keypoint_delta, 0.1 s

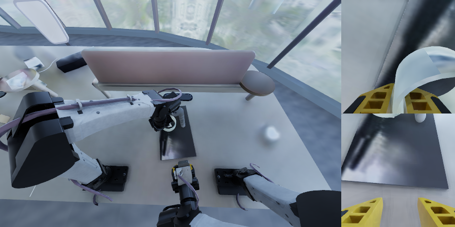R 51 508 -19, -6 64 77, 98 -10 17, 39. L -49 507 179, 0 100 2, 87 -1 49, 7. Camera 560, 0 89 45, 100 0 0

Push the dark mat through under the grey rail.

R496504492488478514498486511 L500508501494500498502499502
